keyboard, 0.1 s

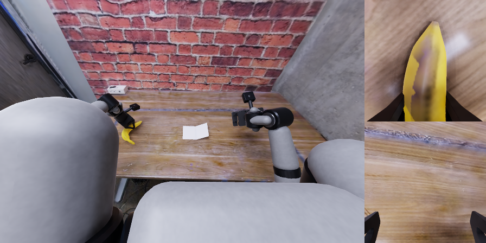R 308 407 431, 13 66 74, 98 -20 1, 89. L -311 529 477, 16 97 20, 77 0 -64, 34. Base. Camera 550, 0 72 70, 100 0 0

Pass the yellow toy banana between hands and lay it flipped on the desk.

R> a4 s1 q1 j2 L> d2 r1 s2 x34
